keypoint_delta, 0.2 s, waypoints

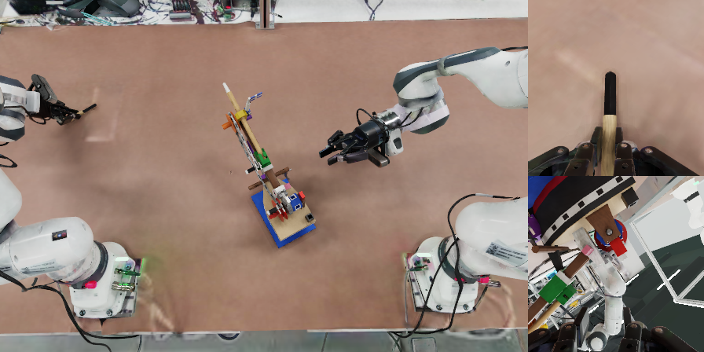R 174 814 353, -88 0 -47, 41 -50 -76, 37. L -720 1027 622, 39 87 31, 62 0 -78, 15. Camera 1042, -1 94 34, 100 1 0

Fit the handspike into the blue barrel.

R499501500501496498497500505 L500500500491500511509500489
